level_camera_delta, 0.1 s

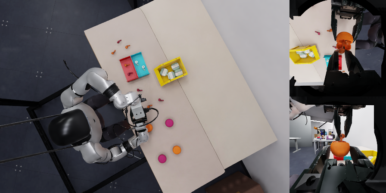R -43 928 18, -23 -25 94, 97 -3 23, 49. L -43 890 47, 6 100 -4, -95 4 -32, 16. Camera 1077, 0 100 8, 100 0 0

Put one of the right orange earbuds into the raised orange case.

R500500500500500500457 L501502493498500501494
